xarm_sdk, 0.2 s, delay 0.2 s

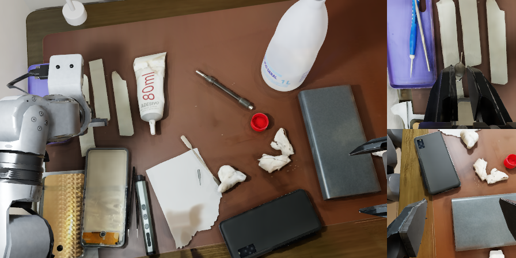R 170 -240 113, 12 69 -71, 99 -14 3, 79. L 388 161 56, 40 -3 -92, -13 -99 -3, 13. Camera 105 29 712, 31 -7 -95, -21 -98 0
right.set_servo_cartesian([170.3, -240.3, 112.5, 177.9, -44.4, 83.1])
right.set_gripper_position(838)
left.set_servo_cartesian([387.5, 161.1, 56.3, -178.3, -23.6, -8.3])
left.set_gripper_position(138)

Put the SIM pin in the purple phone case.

right.set_servo_cartesian([170.4, -240.2, 112.5, 177.9, -44.4, 83.1])
right.set_gripper_position(850)
left.set_servo_cartesian([390.9, 220.6, 37.7, -174.1, -22.6, -2.8])
left.set_gripper_position(107)
